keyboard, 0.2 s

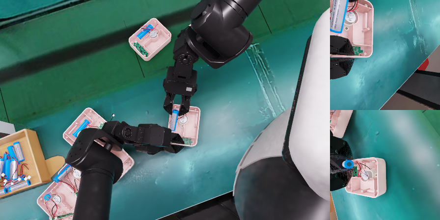R 32 848 150, -8 89 -45, 99 0 -16, 17. L 51 909 56, 72 69 -9, -12 0 -99, 3. Camera 943, 0 98 18, 100 0 0

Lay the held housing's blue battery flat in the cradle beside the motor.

R> d1 f21 w1 x7 L> x3
